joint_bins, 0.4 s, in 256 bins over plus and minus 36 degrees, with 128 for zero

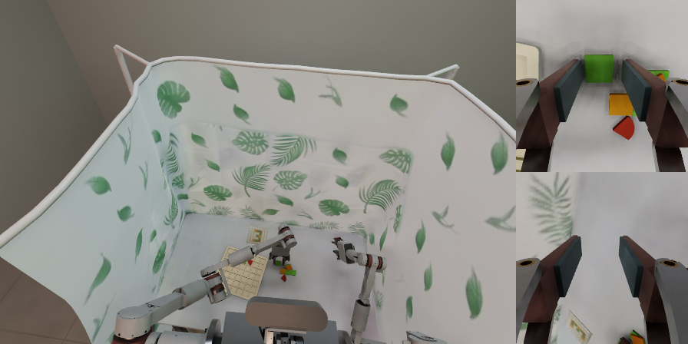R joints 116 -93 -82 -110 2 99 71, 542 -296 118, 59 6 -81, -78 -20 -59, 36. L joints -127 -109 151 -67 -25 101 -65, 489 -29 17, 0 -1 -100, -1 -100 1, 37. Camera -118 50 1300, 69 4 -72, 7 -100 1

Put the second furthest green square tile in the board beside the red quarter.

128 128 128 128 128 128 128 124 129 128 127 129 128 126 128 60
